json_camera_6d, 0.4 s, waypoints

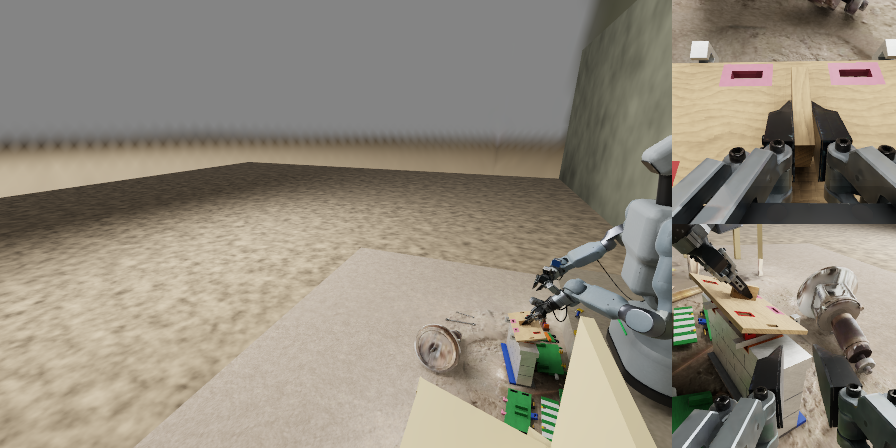R 1132 368 1919, -79 38 -47, -60 -34 73, 21. L 956 505 1724, -62 67 41, 31 -27 91, 10. Camera 1219, 0 -96 -28
{"right": {"position": [1.132, 0.368, 1.919], "rotation": [-0.112, -0.860, -0.499, -0.597, -0.343, 0.725], "gripper": 0.021}, "left": {"position": [0.956, 0.505, 1.724], "rotation": [-0.722, -0.691, 0.037, 0.307, -0.272, 0.912], "gripper": 0.010}}

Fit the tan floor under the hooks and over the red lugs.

{"right": {"position": [1.132, 0.368, 1.919], "rotation": [-0.112, -0.860, -0.499, -0.596, -0.343, 0.726], "gripper": 0.022}, "left": {"position": [0.947, 0.510, 1.728], "rotation": [-0.702, -0.712, 0.028, 0.306, -0.266, 0.914], "gripper": 0.000}}
